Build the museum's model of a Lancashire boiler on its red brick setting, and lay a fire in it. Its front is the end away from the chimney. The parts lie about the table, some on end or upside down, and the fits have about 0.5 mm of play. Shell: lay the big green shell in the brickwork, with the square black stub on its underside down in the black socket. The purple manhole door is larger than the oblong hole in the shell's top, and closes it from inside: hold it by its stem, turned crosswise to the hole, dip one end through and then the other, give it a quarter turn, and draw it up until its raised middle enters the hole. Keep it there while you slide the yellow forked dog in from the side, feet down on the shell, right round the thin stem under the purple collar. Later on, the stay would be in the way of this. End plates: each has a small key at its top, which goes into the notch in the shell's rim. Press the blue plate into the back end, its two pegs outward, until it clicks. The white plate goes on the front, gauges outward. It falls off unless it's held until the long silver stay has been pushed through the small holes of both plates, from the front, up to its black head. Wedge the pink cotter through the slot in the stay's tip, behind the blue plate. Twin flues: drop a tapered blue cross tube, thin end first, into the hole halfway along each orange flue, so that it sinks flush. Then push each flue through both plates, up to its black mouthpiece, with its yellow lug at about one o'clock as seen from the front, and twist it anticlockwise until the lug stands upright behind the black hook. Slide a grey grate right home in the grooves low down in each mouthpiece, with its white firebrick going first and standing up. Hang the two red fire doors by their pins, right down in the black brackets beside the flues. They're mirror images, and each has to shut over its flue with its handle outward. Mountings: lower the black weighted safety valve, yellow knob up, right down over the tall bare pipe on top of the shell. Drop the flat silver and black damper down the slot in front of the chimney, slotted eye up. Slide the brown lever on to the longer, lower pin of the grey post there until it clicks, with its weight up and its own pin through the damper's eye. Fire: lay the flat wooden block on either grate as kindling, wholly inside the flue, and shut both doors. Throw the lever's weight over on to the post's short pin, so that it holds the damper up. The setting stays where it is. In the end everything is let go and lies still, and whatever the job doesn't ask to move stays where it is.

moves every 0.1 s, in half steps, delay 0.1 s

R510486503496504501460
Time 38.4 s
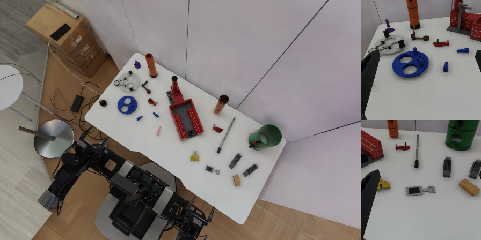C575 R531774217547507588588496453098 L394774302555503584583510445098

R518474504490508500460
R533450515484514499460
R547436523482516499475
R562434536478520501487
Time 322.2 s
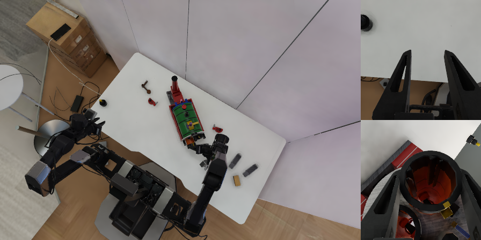C575 R516813291421557525438424479054 L397767317531574560588501453034

R496506511
R496506511
R496506511
R496506511
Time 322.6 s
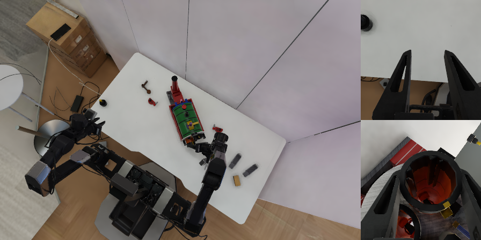C575 R515813293422557525438424479054 L397767317531574560588501453034

R496506511
R494506512
R497502510
R499498506
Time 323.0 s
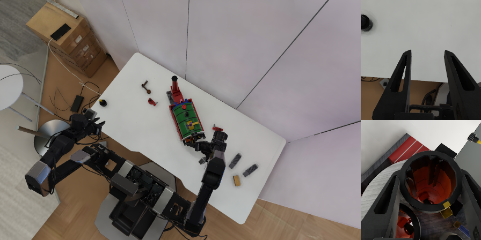C575 R514813294422557525438424479054 L397767317531574560588501453034

hold
hold
hold
hold
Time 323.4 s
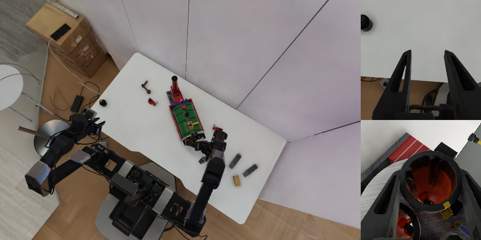C575 R514813295422557524438424479054 L397767317531574560588501453034

R500500503502500499514
R500500503502500499514
R500502500500500500512
hold
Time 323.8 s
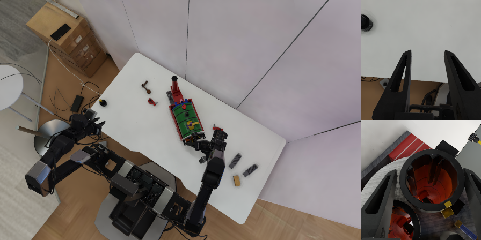C575 R514813295422557525438425478065 L397767317531574560588501453034

hold
hold
R513492488
R528484477502502499500
R542480469509500498500
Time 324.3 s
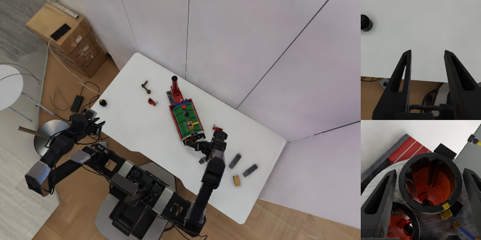C575 R515813294422557524438424479066 L397767317531574560588501453034

R548478464516496498500
R546486468535488494500
R539492476552480489500
R527496483557476483500
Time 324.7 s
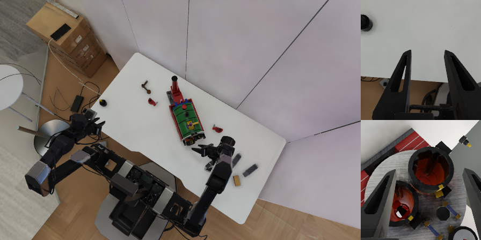C575 R523810288422555529437433459066 L397767317531574560588501453035

R518498487556474478500
R507500490558472474500
R501500492558472474500
R498500491557472473500
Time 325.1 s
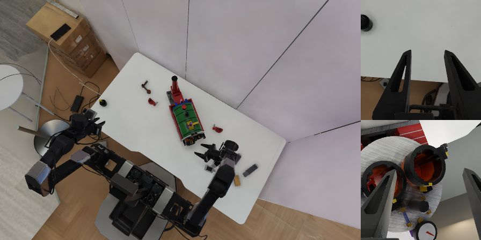C575 R526810286424554536442469425066 L397767317531574560588501453035

R497500492556472471500
R497500492555472470500
R496498491553470468500
R494498489553470468500
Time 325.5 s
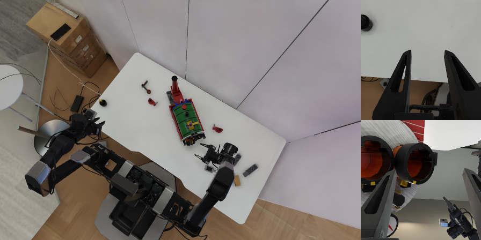C575 R526810285428554543458514410066 L397767317531574560588501453035

R494496489553470468500
R492498486552470466500
R492496486552472466500
R492496486552472466500
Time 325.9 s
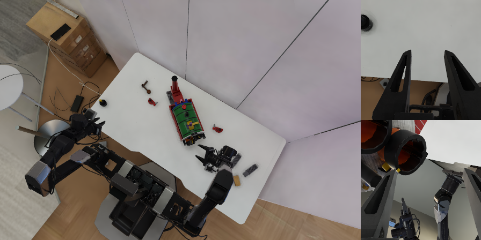C575 R525809283431554548486556418066 L397767317531574560588501453035

R492496486553470464500
R491496484552470462500
R490494483550470463500
R490494483549472462500
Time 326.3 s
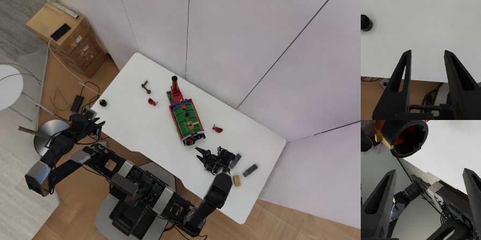C575 R524809281434552554520581446066 L397767317531574560588501453035

R491494484550472460500
R489498488549472459500
R488504491548474457500
R488516501544476455500
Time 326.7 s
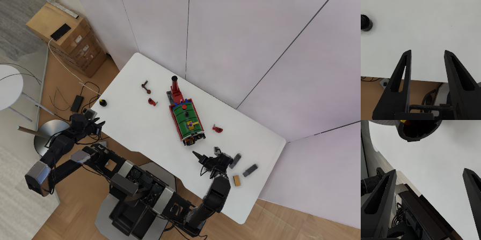C575 R523808279438551559553583484066 L397767317531574560588501453035

R489526508541478455500
R485526521540482456500
R485528526537484455500
R483518530536488458500
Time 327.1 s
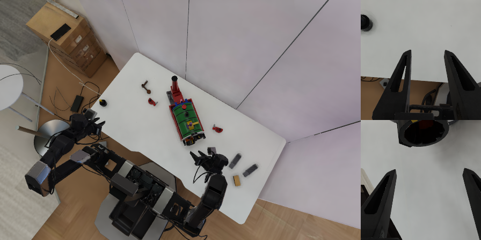C575 R521811283446551567578561516066 L397767317531574560588501453035

R482512533534492462500
R484508519524494475500
R488506507514496485500
R495502504507498492500
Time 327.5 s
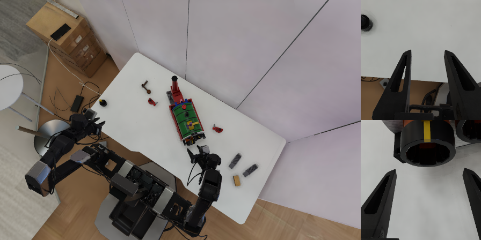C575 R519812288454548575588537530066 L397767317531574560588501453035

R495496504505498496500
R497498502
hold
hold
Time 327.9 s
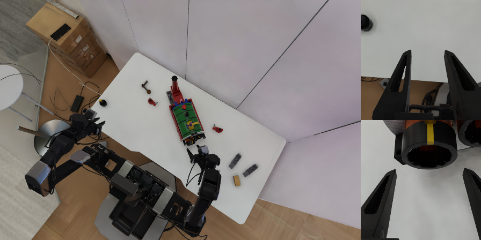C575 R518812289454547576588535532066 L397767317531574560588501453035

hold
R500500503500500500460
R499498506500500500460
R498498507500500500460
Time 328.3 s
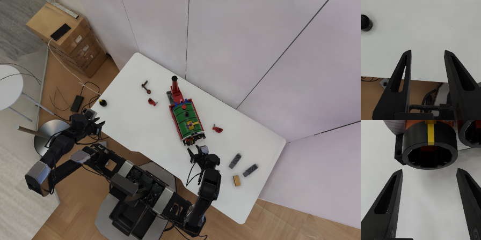C575 R518812289454547576588534532044 L397767317531574560588501453035

R499498508500500500479
R499498508500500500491
R499498508
R497500510
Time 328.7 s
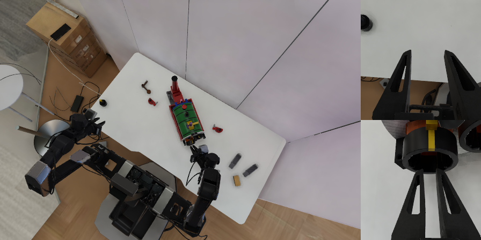C575 R518812290454546576588534533014 L397767317531574560588501453035

R495502514
R497502510
R496502511
R497502512497502500500
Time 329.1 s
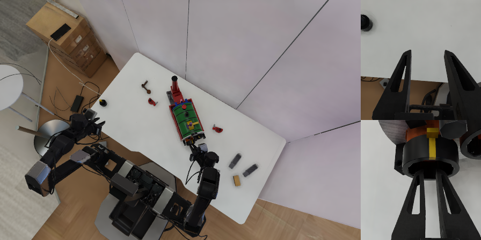C575 R517812292454546576588533533014 L397767317531574560588501453035

R496502511
R497500512
R495500514
R497500510
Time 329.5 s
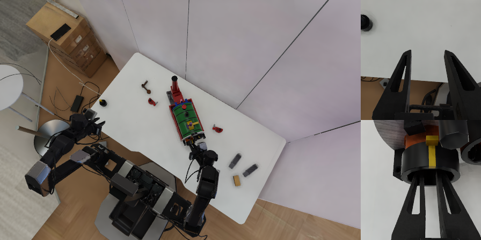C575 R516812294455547576589533532014 L397767317531574560588501453035

R498500504
hold
hold
R501500502500500500529
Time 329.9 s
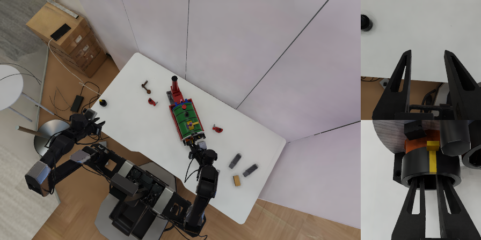C575 R516812295455547576589534532014 L397767317531574560588501453035

R501500502500500500529
R501500502500500500518
R501496502501500502514
R501496502501500502514
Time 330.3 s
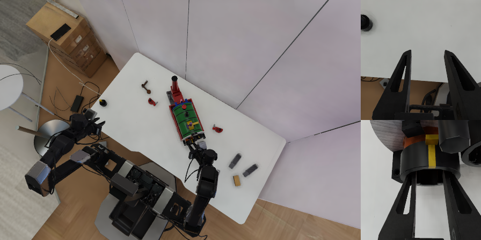C575 R516813295455548575589534531027 L397767317531574560588501453035

R501498502502500499514
R500498503502500499514
R500498500500500500514
R500498500500500500514
R501500502500500500514
R496500505499500506514
R496500511497500510514
R495498514498500511514
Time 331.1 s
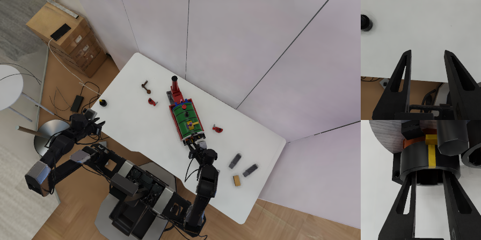C575 R516813295454548575588537531027 L397767317531574560588501453035

R495498514498500511514
R495500514498500511514
R495498514497500510514
R497500510498500507514
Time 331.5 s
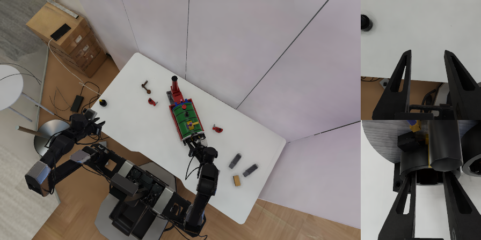C575 R515813298450545574585544530027 L397767317531574560588501453035

R498498507500500503514
R498496507503500500514
R498496507502500499514
R498496507502500499514
R498496507502500499514
R498496507503500500514
R498496507503500500514
R498492507504500499514
R498488507504500499514
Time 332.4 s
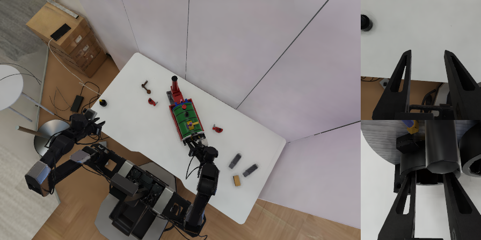C575 R515813298449545574584546529027 L397767317531574560588501453035

R499488508509500486514
R498490507514500472514
R498490507517500465514
R498490507515500467514
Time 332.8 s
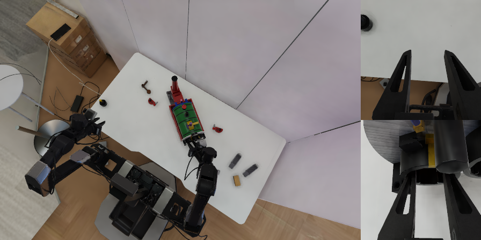C575 R515813298455547575588536531027 L397767317531574560588501453035

R498492507515500467514
R498490507515500467514
R498490507515498467514
R498492507516498468514
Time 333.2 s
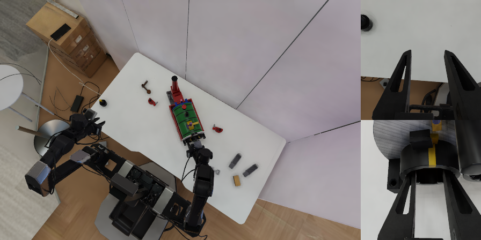C575 R515813298466551579594513532027 L397767317531574560588501453035

R499496506516500468514
R498500504513500468514
R496498505509500481514
R496496505505498494514
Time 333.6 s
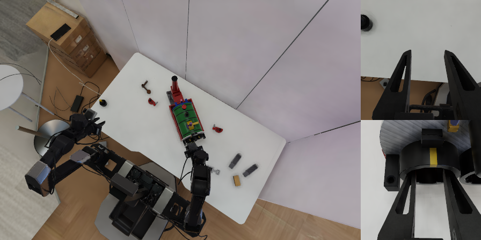C575 R515813298476550583594491532027 L397767317531574560588501453035

R496496505503498498513
R496496505503498498513
R496496505503498498513
R496496505503498498513
R496496505503498498513
R496496505503498498513
R498500501502500499496
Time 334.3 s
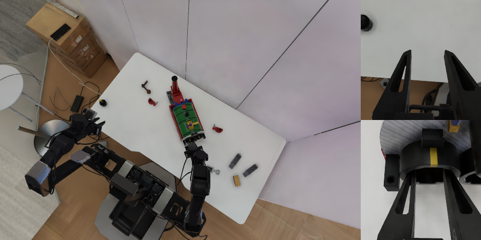C575 R515813298477550583594490532028 L397767317531574560588501453035

R502502499500500500500
hold
hold
hold
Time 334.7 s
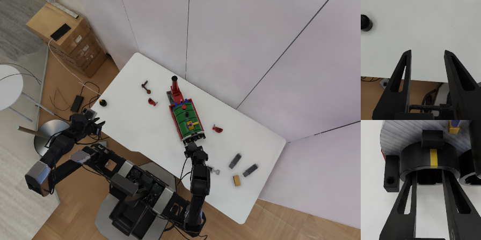C575 R515813298477550584594490532026 L397767317531574560588501453035

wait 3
R506506488
R511510477
R538516467496510501500
R562520462492520503500
R590514456491534504500
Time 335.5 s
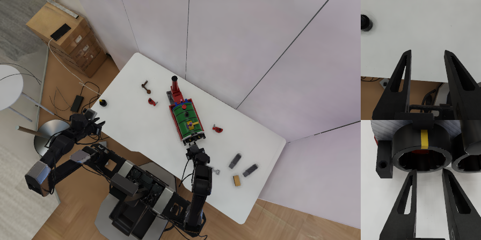C575 R520814294480550584595490529026 L397767317531574560588501453035

R607508453489542506500
R614506453488546507500
R616504455488550507500
R611504448489550508500
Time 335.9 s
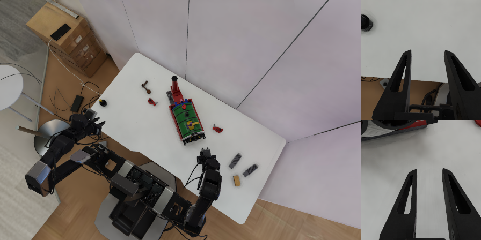C575 R540816286501556583600494502026 L397767317531574560588501453035

R608502445489550508500
R607502436489550508500
R602502432489550508500
R597500426492552509500
